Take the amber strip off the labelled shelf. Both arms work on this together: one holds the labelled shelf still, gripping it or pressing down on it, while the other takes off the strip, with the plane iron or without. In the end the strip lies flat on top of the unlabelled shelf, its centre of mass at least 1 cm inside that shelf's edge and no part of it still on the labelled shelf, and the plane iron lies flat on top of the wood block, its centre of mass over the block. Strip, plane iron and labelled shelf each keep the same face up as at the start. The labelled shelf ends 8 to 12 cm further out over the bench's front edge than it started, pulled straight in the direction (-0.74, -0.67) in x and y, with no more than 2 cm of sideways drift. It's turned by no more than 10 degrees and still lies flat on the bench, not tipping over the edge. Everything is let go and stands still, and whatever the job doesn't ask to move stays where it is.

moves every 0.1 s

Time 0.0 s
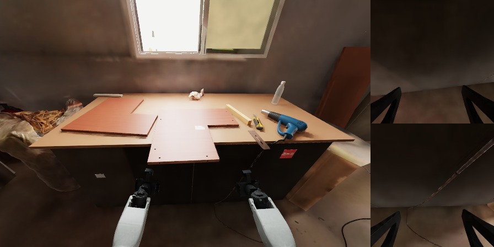C533 R596687360511560579599483499089e584657208 L449686362495560580599515495089e451657209 E500533

R504493496 L500492492500504502500 B500500499
R505486492500500501500 L500486484499508504500
R510475484501499502500 L495474469499513507500
R519469478501499502500 L492467459498516510500
R524463474501499502500 L492461451498519512500
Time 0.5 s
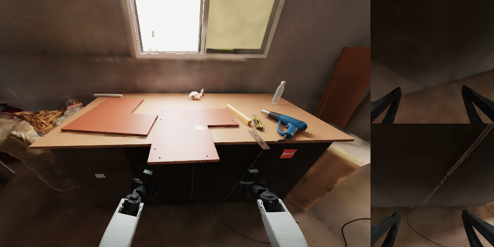C533 R601676354508559580599486500089e588656203 L450674351505560580595521478089e437654201 E500533

R522462473501498503500 L493458449498521513500e423469463
R520459473501498503500 L496451448498524513500e417461468
R521459474501499503500 L498445446497526514500e411451472
R521458476501499502500 L501435448497529516500e405442483
R519457478501498502500 L506427449497532517500e400432494
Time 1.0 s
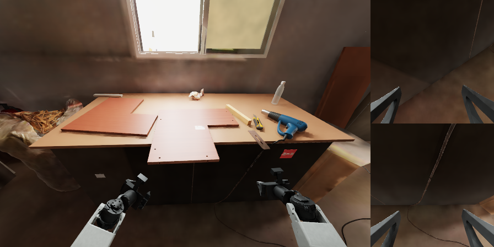C533 R613655342504558582600491502089e598653194 L449657335517563576583533454089e411642191 E500533

R519456480501498503476 L513420454497535519460e396422509
R520455481501498503476 L518413457496538521460e394412524
R519454483501498502487e571468483 L524404462496542522460e393402543
R523450482501498501500e586456480 L530396466496545524470e395391560
R526443480500498502500e591446480 L534387470495548526486e398379577
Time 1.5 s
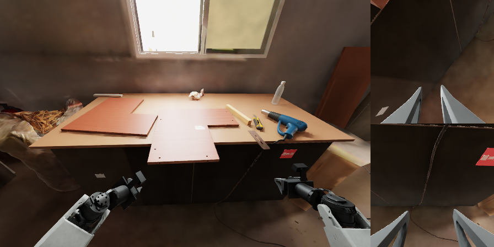C533 R621637335499555583600497504064e617645188 L452639328529567569562542433026e389626196 E500533

R528435479501498502500e589440481 L537378474495550528500e404368592
R527433480501497502500e582438483 L538372476496551529500e413362600
R524433480500497502500e573438484 L537368476496552530500e426362605
R519444483500497501500e559446487 L532378475496548529500e440373597
R513456487500497500500e545455489 L526386475496544529500e452385590
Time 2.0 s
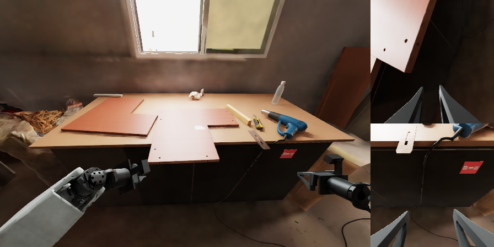C533 R631617328496554584600500504064e640629183 L460619328539570560537548420024e375610213 E500533

R504478493e525473494 L518401475496538526500e460397576
R499497498 L511414476496533524500e465406563
R496505499 L505425478497527522500e470415552
R500502499 L500436480497522520500e475426541
R500500499 L497448482498518517500e479437532
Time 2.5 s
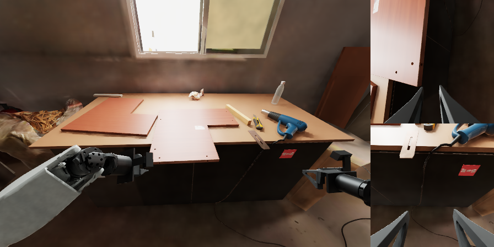C533 R633612327495555583600499507064e647621181 L467603325543576549511549414024e369596227 E500533

L495458485498513514500e484449523
L494468489499509511500e488460516
L494478494500506508500e492473509
L495487498501503504500e496485504
L497496500
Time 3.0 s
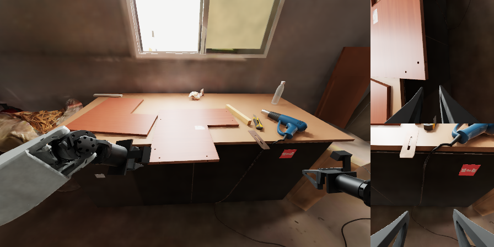C533 R632612327495555583600500507064e647621181 L465593322539580545497550413024e365585232 E500533

L499503498
L500503498
L499502499
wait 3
B504503500
B508506500
B512508500
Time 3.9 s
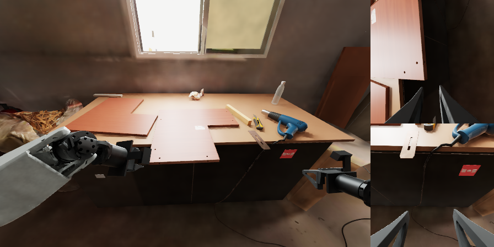C533 R627610333493555583600500508064e644620187 L460592325539581545498549413024e361583234 E500533

B515510500
B516511500
B516511500
B516512500
B516512500
